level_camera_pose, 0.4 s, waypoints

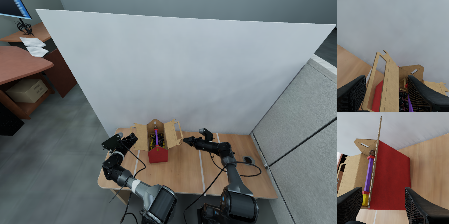R 138 709 437, -68 50 54, 65 75 13, 55. L -202 653 421, 8 37 92, 80 -57 17, 56. Camera 924, 2 72 69, 100 -3 0
R534677359432550554565575513055 L449663355508537592580443517056

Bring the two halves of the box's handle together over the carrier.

R534676365426539555551586508056 L448675353512532594575436513056
